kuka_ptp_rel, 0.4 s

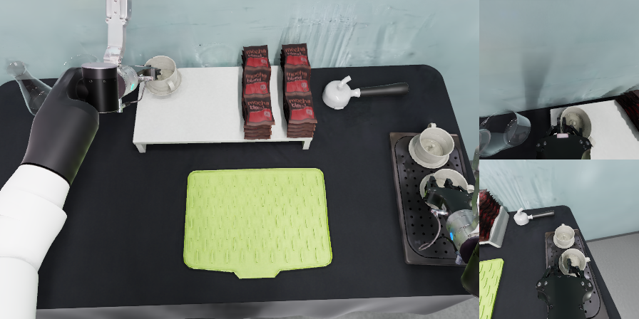R joints -1 74 -26 -112 86 10 -39, 464 -386 106, 78 -13 -61, -16 -99 0, 24. L joints -67 21 56 -37 -63 37 7, 738 255 126, 73 -5 -68, -7 -100 0, 6. Camera 149 1 862, 43 3 -90, 3 -100 -2

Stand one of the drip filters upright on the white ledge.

R: PTP_REL {A1 1.48, A2 -1.65, A3 -0.45, A4 1.46, A5 -0.91, A6 1.35, A7 0.46}
R: GRIP(24.8)
L: PTP_REL {A1 0.25, A2 -0.27, A3 0.25, A4 0.61, A5 0.09, A6 -0.71, A7 -0.28}
L: GRIP(0.0)
